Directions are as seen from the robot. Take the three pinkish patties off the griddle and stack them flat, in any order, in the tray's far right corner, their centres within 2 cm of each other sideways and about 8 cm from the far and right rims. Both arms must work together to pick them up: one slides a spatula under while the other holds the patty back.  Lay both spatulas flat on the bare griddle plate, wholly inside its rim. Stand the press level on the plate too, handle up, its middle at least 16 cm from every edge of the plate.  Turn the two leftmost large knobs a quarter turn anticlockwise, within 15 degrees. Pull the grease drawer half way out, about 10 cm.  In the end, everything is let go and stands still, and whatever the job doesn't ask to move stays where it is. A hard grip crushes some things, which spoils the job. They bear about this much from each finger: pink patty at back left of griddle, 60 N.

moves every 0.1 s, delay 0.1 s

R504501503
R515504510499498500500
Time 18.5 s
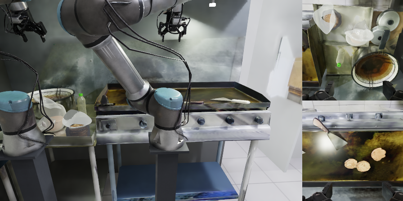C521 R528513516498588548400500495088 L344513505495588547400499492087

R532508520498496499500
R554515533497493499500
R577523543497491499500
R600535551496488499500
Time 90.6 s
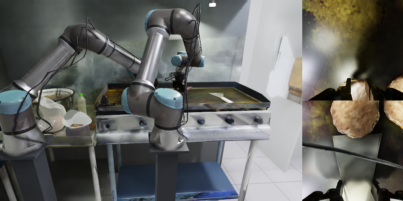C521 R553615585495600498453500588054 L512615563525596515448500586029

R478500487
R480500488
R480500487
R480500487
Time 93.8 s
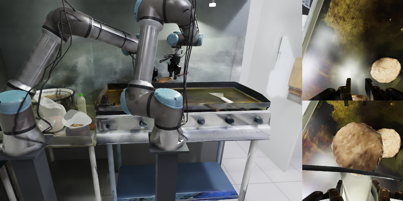C521 R541581578492600496453499588053 L506580559525596515448500586029

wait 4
L495498501
L479491505500502501500
L454480509501503503500
L422465513502505505500
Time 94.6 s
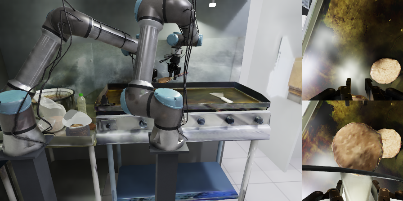C521 R541581578492600496453500588053 L503580559524596515449500586029

L389451513502507506500
L404458510502506506500
L380452506502507507500
L357448497501508508500
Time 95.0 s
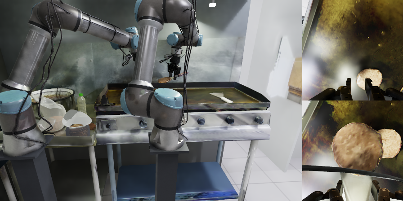C521 R541581578492600496453500588053 L480570563520597515454496588029

L381458495501507507500
L357453483501508508500
L393466484500506506500
L366462470500508507500
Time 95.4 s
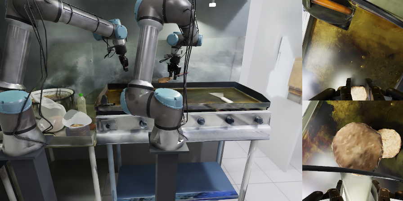C521 R541581578492600496453500588053 L453560562516598515459493591029

L398472474500506505500
L369468457499509507500
L400476464499507505500
L373475445498509507500
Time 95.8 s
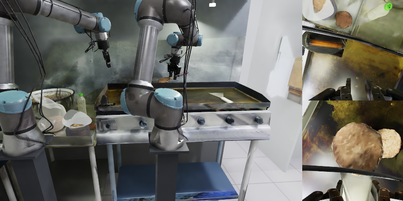C521 R541581578492600496453500588053 L421552554511598513466491594029

L403482455498507505500
L381482434498509506500
L410487446498507505500
L391489425497509505500
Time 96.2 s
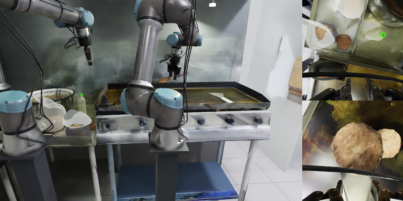C521 R541581578492600496453500588053 L394547541507599511472491596029

L418493440498507504500
L403497420497509505500
L398502403496510505500
L417503418496508504500
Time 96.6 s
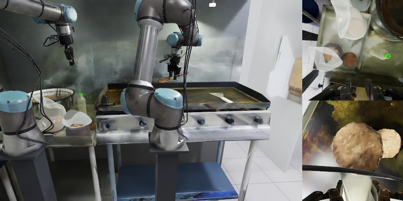C521 R541581578492600496453499588053 L372546525504600508479493598029

L417508406495509504500
L423512402495509503500
L428516398495509503500
L436518402495509502500
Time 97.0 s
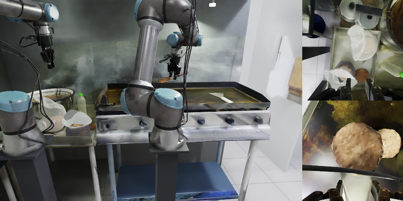C521 R541581578492600496453499588053 L351548502501600504487496599029

L449518415496508502500
L464515435497506501500
L478510458498504501500
L488506475
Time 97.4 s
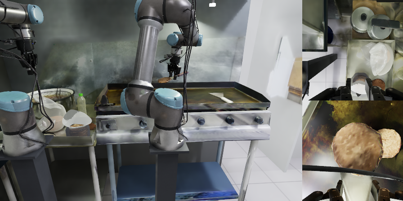C521 R541581578492600496453499588053 L340552484500600501493499600029

L494503487
L497501494
L498500497
L499500498
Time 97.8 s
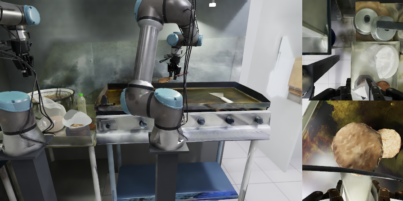C521 R541581578492600496453499588053 L338553480500600500494500600029

hold
hold
hold
hold
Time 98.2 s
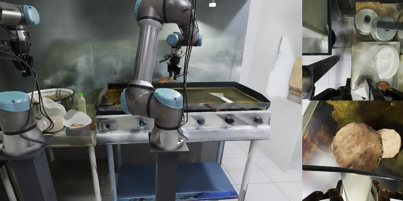C521 R541581578492600496453499588053 L338553480500600500494500600029

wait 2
R495500502500498500490
R479499508500492500490
R455499517501481500490
R423497527501469500490
R390497533502456499490
R357496534502444499490
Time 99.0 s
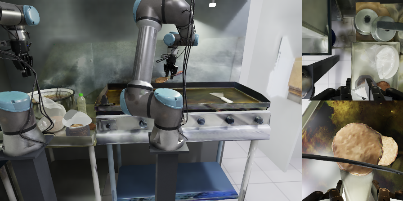C521 R532581581492600496442499582053 L338553480500600500494500600029

R380497526502454499490
R357497521502447500490
R393498512502460500490
R364498506502451500490
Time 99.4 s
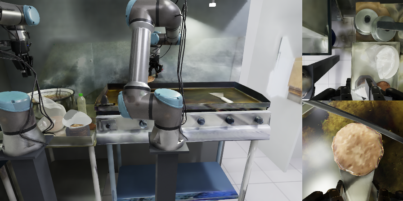C521 R497580589495600495412498547053 L338553480500600500494500600029

R395499502501462500490
R361499493502450500490
R392499493501462500490
R358499480502450500490
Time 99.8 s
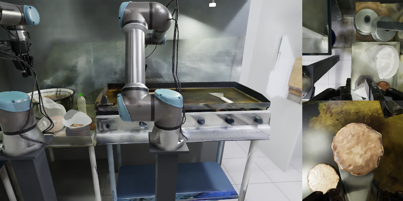C521 R472580589497600495401498517053 L338553480500600500494500600029

R389499482501461500490
R358499467502450500490
R391500472501462500490
R364500455501452500490
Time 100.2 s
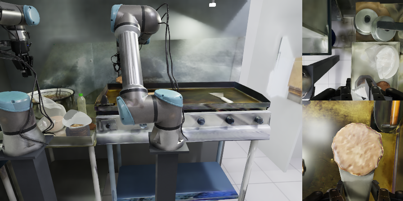C521 R442579585499600495402498480053 L338553480500600500494500600029

R396500463501463500490
R374501446501454500490
R404501456501465500490
R387501441501458500490
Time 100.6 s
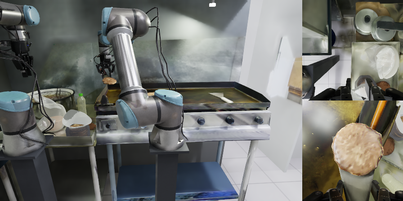C521 R410580574500600496417498444053 L338553480500600500494500600029

R381501429501455500490
R404501441501464500490
R405501435501464500490
R418502440501468500490
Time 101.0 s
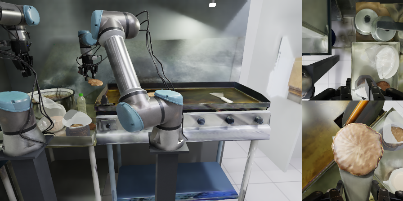C521 R385580560502600497440498420054 L338553480500600500494500600029

R434501449501474500490
R454501464501482500490
R472501477500489500490
R485500488500494500490
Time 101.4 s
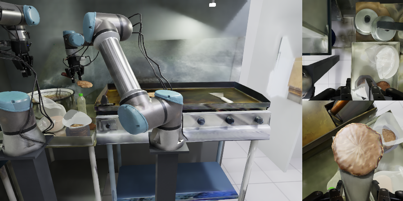C521 R370580548502600498457499410054 L338553480500600500494500600029

R493500494500497500490
R496500497
R498500499
hold
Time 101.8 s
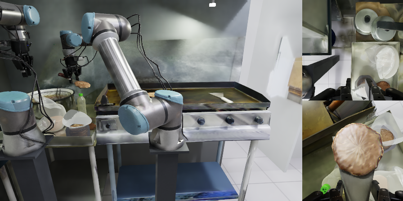C521 R369580547502600498459499409054 L338553480500600500494500600029

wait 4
R499513502
R497544505
R494587507
R495629506
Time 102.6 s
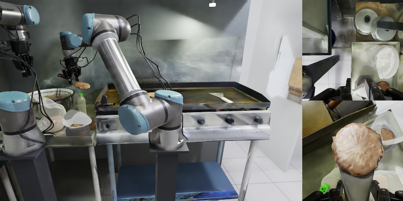C521 R368584548502600498460499409054 L338553480500600500494500600029

R497613504
R501627499
R505624494
R507608492
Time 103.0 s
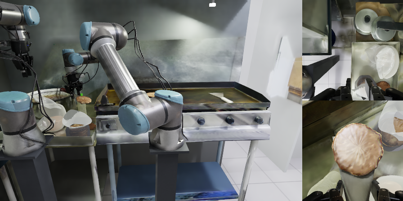C521 R367612549502600498460499409054 L338553480500600500494500600029

R507579493
R505550494
R503527497
R502513498
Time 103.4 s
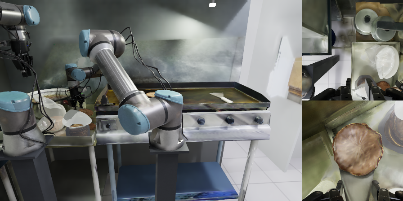C521 R368633547502600498460499409054 L338553480500600500494500600029

R501506499
hold
R500497500
R500495501
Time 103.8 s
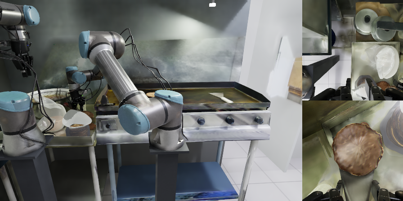C521 R369636547502600498460499409054 L338553480500600500494500600029

R500495501
R500495501
R499495501
R499495502
R499497501
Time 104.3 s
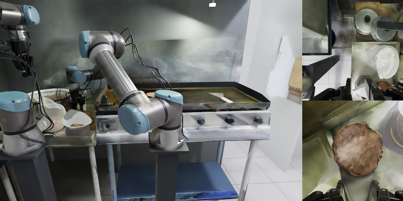C521 R369635547502600498459499409054 L338553480500600500494500600029

hold
hold
hold
hold
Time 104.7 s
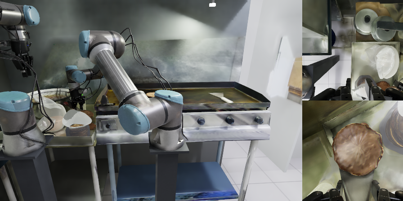C521 R368635547502600498459499409054 L338553480500600500494500600029

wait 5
R501502499
hold
R502507497
R503512495
R503516494500500501490
R504519492
R504521491501500502490
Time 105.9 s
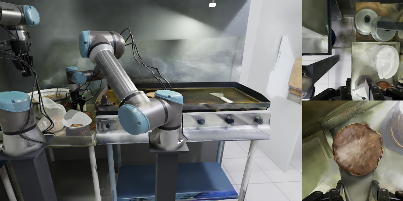C521 R369637546502600498459499409054 L338553480500600500494500600029

R503518492
R504518492
R504519492501500502490
R504520491
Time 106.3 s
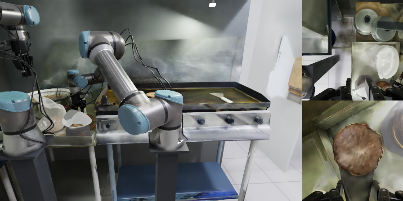C521 R370642544501600499459499409054 L338553480500600500494500600029

R504521491
R504522491501500502490
R503518492
R502513494501500504490
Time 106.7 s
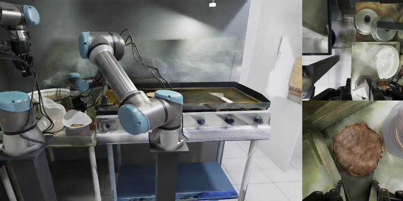C521 R371647542499600499460499409054 L338553480500600500494500600029

R502508496502500505490
R501504497502500507490
R501501499503500508490
R498492501505500513490
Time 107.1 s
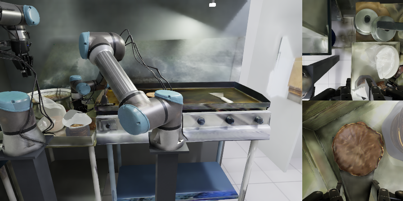C521 R372650541496600501460499409054 L338553480500600500494500600029

R496486503506500517490
R491484506506502516490
R486484509506505514490
R483485511505507511490
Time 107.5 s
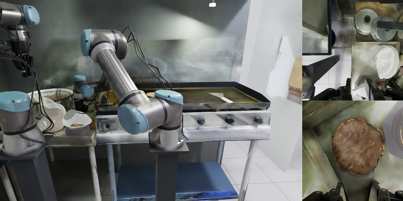C521 R371648541483598505459498409054 L338553480500600500494500600029

R481487513504508509490
R480488513503509507490
R483490511502507506490
R482491511502508505490
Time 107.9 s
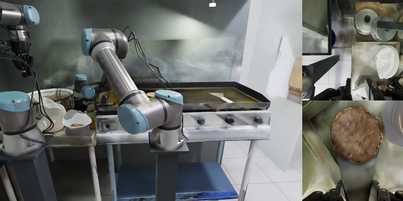C521 R367646544477597509454498411054 L338553480500600500494500600029

R482492511502508505490
R480491512503508505490
R479491513503509505490
R479491513503509505490
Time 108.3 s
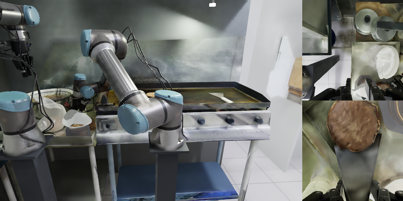C521 R363644546474596513448497414054 L338553480500600500494500600029

R478491513503509505490
R482492511502508504490
R492477505501505502490
R501462499500503500490
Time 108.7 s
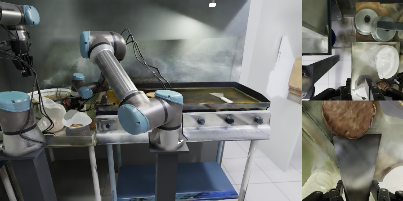C521 R359642549472594517442497418054 L338553480500600500494500600029

R504440497
R505421497
R503410498
R502427499
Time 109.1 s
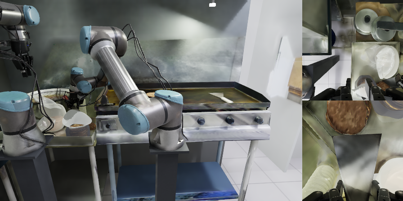C521 R359628549472595517441497419054 L338553480500600500494500600029

R501423499
R500420500
R499411501
R499428501
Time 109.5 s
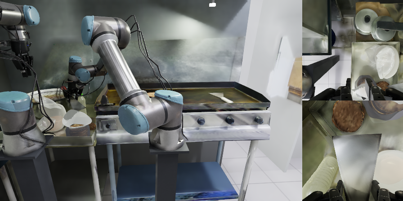C521 R360610548473595517441497419054 L338553480500600500494500600029

R499423501
R500420500
R500411500
R500427500
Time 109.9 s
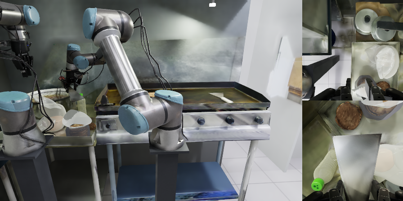C521 R359592549473595517441497419054 L338553480500600500494500600029

R500423500
R500419500
R500411500
R500428500
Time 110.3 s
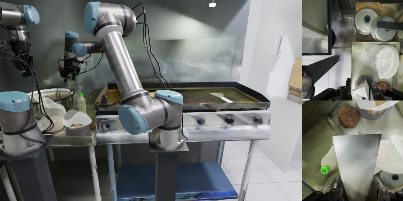C521 R359576549473595517441497419054 L338553480500600500494500600029

R500447500
R500468500
R500482500
R500490500
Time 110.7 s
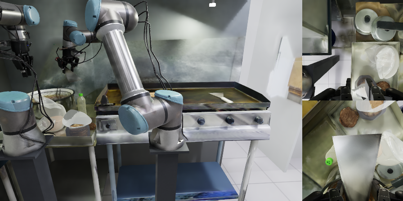C521 R359563549473595517441497419054 L338553480500600500494500600029

R500493500
R500495500
R500497500
hold
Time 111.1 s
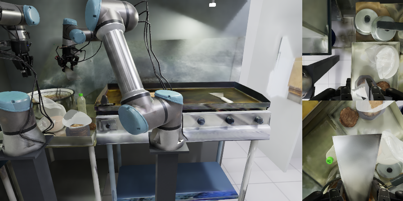C521 R359560549472595517441497419054 L338553480500600500494500600029

hold
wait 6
R506503507499503500490
R525509526497510499490
R556517554495521499490
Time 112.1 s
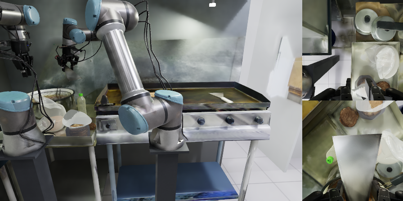C521 R360560549472595517440497420054 L338553480500600500494500600029

R595528585492535498490
R585525575492531498490
R618532592490541498490
R592525568492531499490
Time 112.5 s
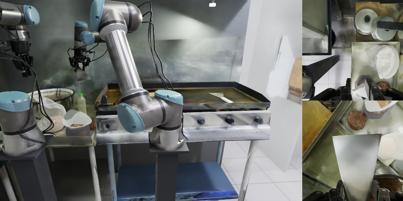C521 R379566567478596518422494438054 L338553480500600500494500600029

R629532583490542499490
R602525563492533499490
R644534575490545499490
R614527556492536500490
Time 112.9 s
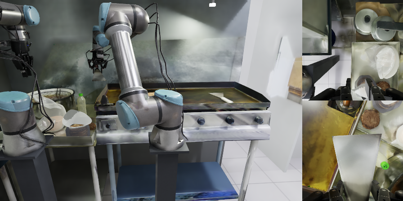C521 R406572585484597517407491465054 L338553480500600500494500600029

R655535564490548500490
R622527547492537500490
R660534549490548500490
R625527535492537500490
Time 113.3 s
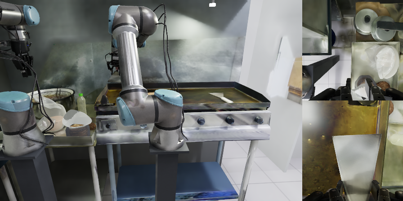C521 R439580599490598514401489500054 L338553480500600500494500600029

R659533533490547500490
R622526522492536500490
R649531517491544500490
R613523510493533500490
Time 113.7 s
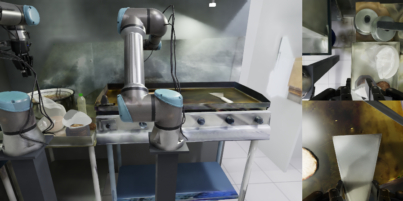C521 R472586607494599510407491535054 L338553480500600500494500600029

R633527504492539500490
R600520501494529500490
R610522496493532500490
R606521492494531501490
